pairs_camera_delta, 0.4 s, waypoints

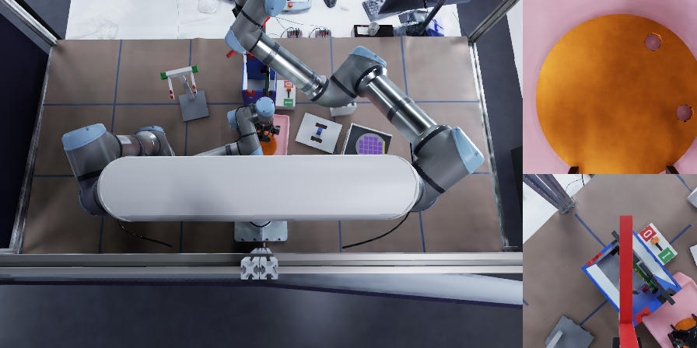R -49 -543 1215, 1 22 98, 74 65 -16, 14. L 20 -206 1575, 2 21 98, -97 -23 7, 74. Camera 1607, -1 -21 -98

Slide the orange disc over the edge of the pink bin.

R: position x=+0 y=+0 z=+0 grip=-14 | L: position x=+1 y=+29 z=-2 rotation rx=-0.3 ry=+1.2 rz=+8.7
